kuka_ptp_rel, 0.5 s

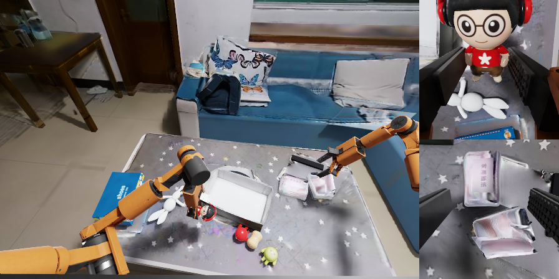R joints 148 -57 -103 -42 53 98 -83, 582 -459 172, 14 39 -91, 94 -34 0, 73. L joints -113 -105 147 -88 -14 112 44, 402 57 151, -1 -3 -100, -96 29 0, 43. Torso joints 30. Base. Camera 58 1 879, 71 1 -71, 1 -100 -1

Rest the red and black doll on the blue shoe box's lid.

L: PTP_REL {A1 1.19, A2 12.84, A3 -10.40, A4 -11.16, A5 -3.11, A6 2.62, A7 -7.34}
L: GRIP(35.8)
